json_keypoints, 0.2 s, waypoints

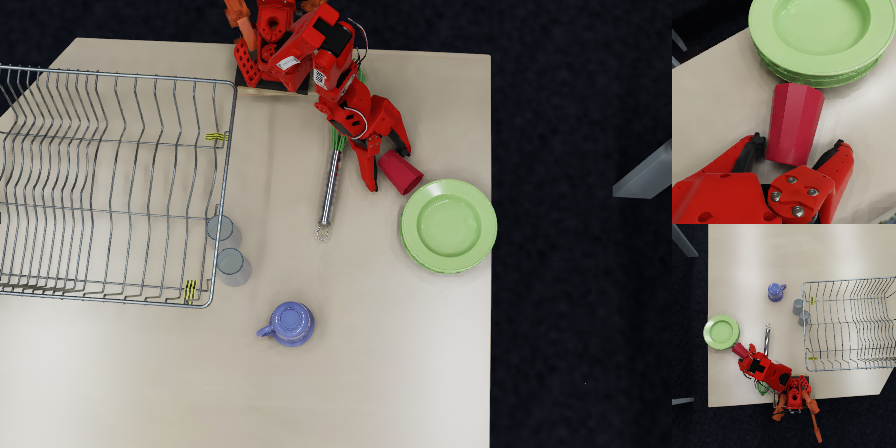R 96 179 9, 27 62 -74, 88 -47 -7, 52. Camera 468 140 1262, -22 -2 -98, -13 99 1
{"arm": {"points": [63.3, 104.7, 97.6, 64.4, 196.2, 11.9, 127.8, 162.1, 6.8]}}

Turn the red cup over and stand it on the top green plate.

{"arm": {"points": [72.6, 130.2, 120.1, 65.7, 203.0, 18.4, 127.4, 166.3, 13.4]}}
